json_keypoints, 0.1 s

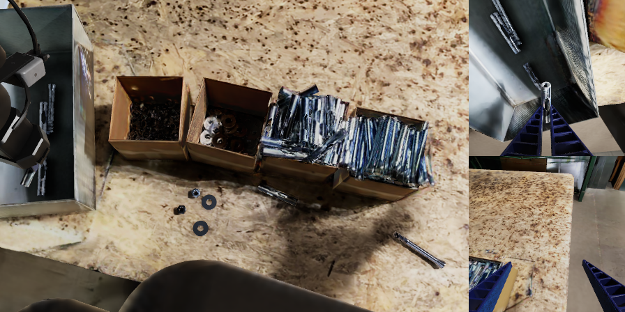R 437 -313 199, 78 23 -59, 26 -96 -2, 103. L 208 333 109, -9 -4 -100, -3 -100 4, 12. Camera 148 6 737, 24 7 -97, 29 -96 0
{"right": {"points": [343.6, -339.9, 269.1, 420.6, -253.3, 199.9, 453.2, -372.3, 197.3]}, "left": {"points": [218.5, 337.6, 228.2, 207.7, 317.0, 109.4, 208.7, 348.6, 108.1]}}

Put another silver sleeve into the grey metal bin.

{"left": {"points": [214.3, 364.8, 179.3, 200.1, 350.9, 60.5, 196.2, 370.5, 60.4]}}
